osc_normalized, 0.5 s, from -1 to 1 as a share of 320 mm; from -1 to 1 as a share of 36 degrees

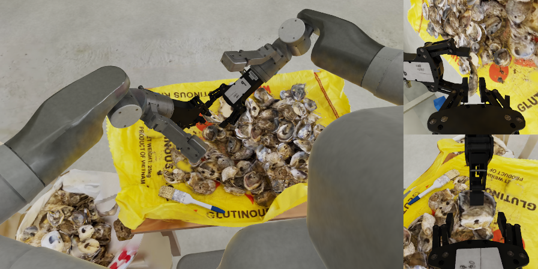R 441 73 162, -35 74 -57, 91 42 0, 66. L 425 111 175, 29 -65 -71, -30 64 -71, 16. Camera 7 158 782, 51 -5 -86, -10 -99 0

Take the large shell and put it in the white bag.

[-0.289, -0.175, -0.032, -0.708, -0.387, 0.116, -0.90, -0.053, 0.384, -0.055, 0.297, 0.116, 0.039, 1.00]
